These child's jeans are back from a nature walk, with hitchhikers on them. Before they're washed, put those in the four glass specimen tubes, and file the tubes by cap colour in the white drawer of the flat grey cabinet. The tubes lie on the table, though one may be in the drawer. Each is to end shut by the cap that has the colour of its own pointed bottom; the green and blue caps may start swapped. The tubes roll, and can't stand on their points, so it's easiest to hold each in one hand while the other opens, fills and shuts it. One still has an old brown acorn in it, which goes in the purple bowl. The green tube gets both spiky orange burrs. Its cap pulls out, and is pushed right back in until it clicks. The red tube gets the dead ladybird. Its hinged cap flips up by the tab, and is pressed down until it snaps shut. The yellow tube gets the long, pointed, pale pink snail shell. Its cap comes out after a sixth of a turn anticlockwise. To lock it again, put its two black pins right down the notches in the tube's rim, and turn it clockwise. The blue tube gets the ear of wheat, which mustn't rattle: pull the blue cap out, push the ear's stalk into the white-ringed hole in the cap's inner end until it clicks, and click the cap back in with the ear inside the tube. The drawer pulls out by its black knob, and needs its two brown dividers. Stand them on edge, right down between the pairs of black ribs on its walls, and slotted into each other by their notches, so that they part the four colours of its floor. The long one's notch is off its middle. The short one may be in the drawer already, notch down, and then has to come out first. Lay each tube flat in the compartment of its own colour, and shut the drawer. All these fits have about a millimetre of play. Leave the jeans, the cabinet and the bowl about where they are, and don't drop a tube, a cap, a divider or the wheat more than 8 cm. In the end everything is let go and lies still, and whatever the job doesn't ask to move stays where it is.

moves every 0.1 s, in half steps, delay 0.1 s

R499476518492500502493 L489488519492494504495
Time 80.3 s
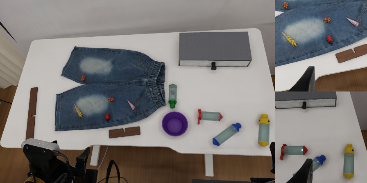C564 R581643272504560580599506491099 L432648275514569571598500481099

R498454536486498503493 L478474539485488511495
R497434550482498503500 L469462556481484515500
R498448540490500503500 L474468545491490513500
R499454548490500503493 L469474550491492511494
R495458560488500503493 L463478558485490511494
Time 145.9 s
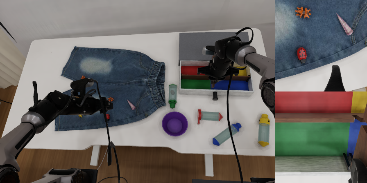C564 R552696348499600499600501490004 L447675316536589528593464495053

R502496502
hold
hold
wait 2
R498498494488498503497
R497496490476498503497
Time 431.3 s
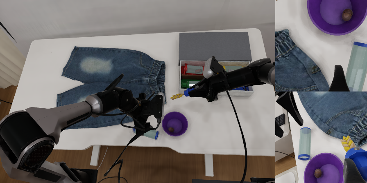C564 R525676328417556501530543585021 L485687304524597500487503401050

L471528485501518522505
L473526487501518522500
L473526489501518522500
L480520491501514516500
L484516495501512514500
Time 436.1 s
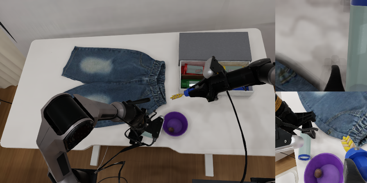C564 R525676328417556501530543585021 L475712301499600501468501405054

L500500500500500500460
L500500500500500500460
L500500500500500500466
L500500500500500500466
L500500500500500500466
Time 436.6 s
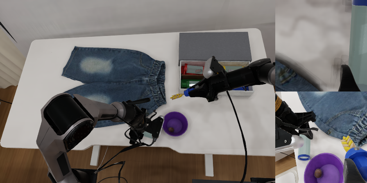C564 R525676328417556501530543585021 L475712301500600501469501405035

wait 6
L500470502498500498490
L502440504
L502416506496498498490
L504432504
R522480499502500500490 L515452515490494493490
R544460500504502500490 L524466529481490487490
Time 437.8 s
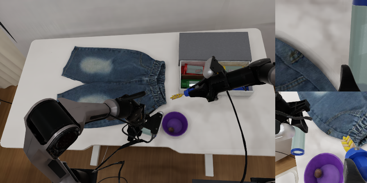C564 R526675328417556501530543585021 L475702302500600499469499405035

R556448499 L530468536477488483490
R556444491506502498490 L534468538477488477490
R553440485506502496490 L536468536477490473490
R547440484508502494490 L536468532479494473490
R517438477510504491490 L540460538480496469490
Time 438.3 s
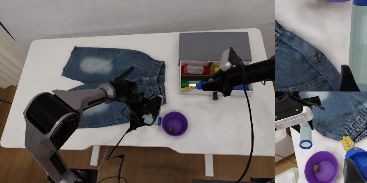C564 R537662328417555508533538586021 L480697311515598486477490403035

R489436475512506491490 L542454544482496465490
R479448477510508491490 L538458540484498467490
R455480486508508494490 L536454540488500465490
R440508497504506496490 L534454538492500466490
R436520501504506498490 L532454536494502468490
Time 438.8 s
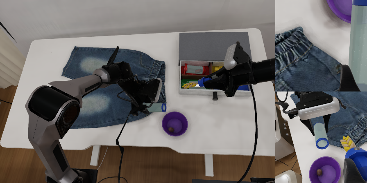C564 R530652324419557514537530588021 L486690321537591479478487403035

R452516506502506498490 L528460529495502474490
R474512507 L523464525497502476490
R488510507 L519464521499502478490
R496510504 L519466521499502478490
R498508504 L517466519499502480490
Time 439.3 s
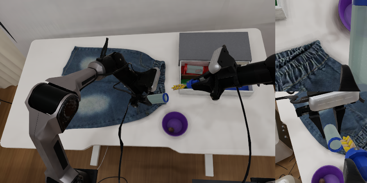C564 R526653324420557516539530587021 L489686326547586479477489403035

R498508504 L517470515499502482490
R498510504 L517472513499502484490
R498508504 L517472513499502486490
R500506502 L515472513499502486490
R500506500 L515472511499502486490
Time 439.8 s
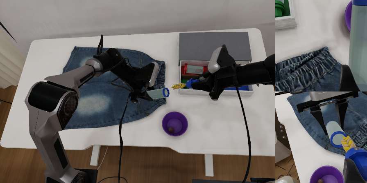C564 R526653325420558517540529587021 L490684329552583479476491403035

R500506500 L512476507499502488490
R500504500 L512478503499502490490
L510482501500502492490
L510482499500502492490
L510482499498502494490
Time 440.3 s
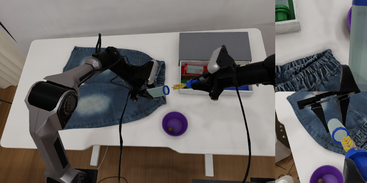C564 R526654325420558517540529587021 L490683330555581479476492403035

L510482499498502494490
L508486500
L506492500
L502496500
hold
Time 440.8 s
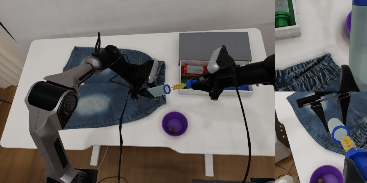C564 R526654325420558517540529587021 L491681330556580478475491404035

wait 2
R494502500
R488506501
R486508503
R486508505500500498490
R486508505
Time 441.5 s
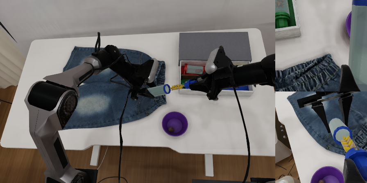C564 R523655325421559516539530587021 L491681330556580478475491404035

R486508505500498498490
R490504505
R494498506
R498496506
R498494506
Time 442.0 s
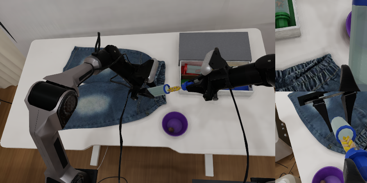C564 R522656325421559515539530587021 L491681330556580478475491404035

R500496506
R500496506
R500496504
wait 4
R496502500
R494504500
R490506503
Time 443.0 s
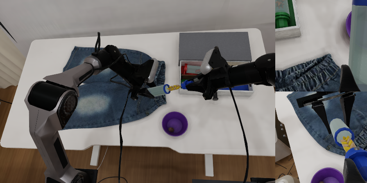C564 R521656325421559515539529587021 L491681330556580478475491404035

R490508503
R488508503
R486510503
R484510503
R484512503
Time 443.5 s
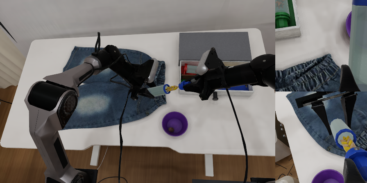C564 R519658326421560515539530587021 L491681330556580478475491404035

R486512505
R486512505
R484510505
R484510503
R480512505
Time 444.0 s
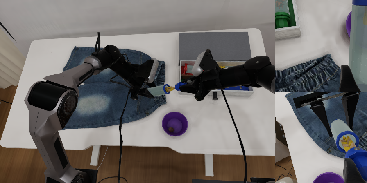C564 R516661326421560515539530587021 L491681330556580478475491404035

R478516505
R480514505
R482512505
R484510505
R484510505
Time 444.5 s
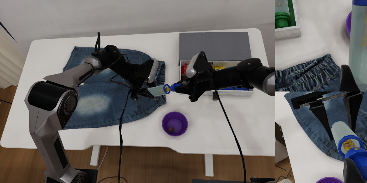C564 R512663327421560515540530587021 L491681330556580478475491404035

R486510503
R486510503
R488508503
R492504502
hold
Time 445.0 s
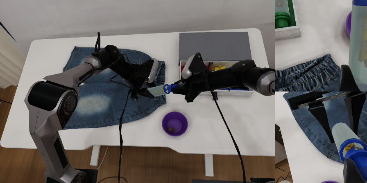C564 R510665328421560515540530587021 L491681330556580478475491404035

hold
hold
hold
R496500500
R494502500
R494504500
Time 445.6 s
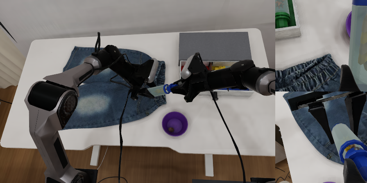C564 R509665328421559515539530587021 L491681330556580478475491404035

R494504500
R496504502
R496504502
R494504502
R492504500
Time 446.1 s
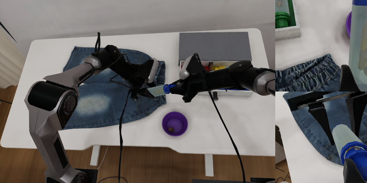C564 R508666328421560515539529587021 L491681330556580478475491404035

R494504500
hold
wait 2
R494506498
R490508501
R490508501
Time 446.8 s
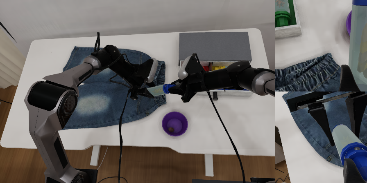C564 R507667328421559516539529587021 L491681331556580478475491403035

R488510501500500502490 L506498498
R486512501 L508496498
R488510501 L508496498
R494504500 L506496500
L502496500
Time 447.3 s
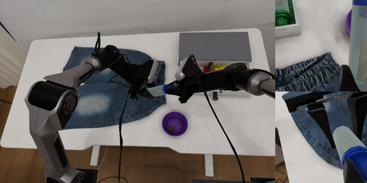C564 R506669329421559516539529587021 L491681331556580478475491404035

hold
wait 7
R498500498500500500522
R498500500500500500522
R498500500500500500518
R500500496
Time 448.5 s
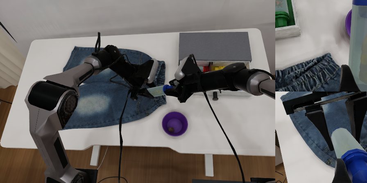C564 R505669329421559516539529587042 L492681330556579478474491404035

R504500498 L494502504
R506500500 L488506505
R506500500 L488508505
R540474492 L490506505
R573448484 L490506505
R565454485 L492506502
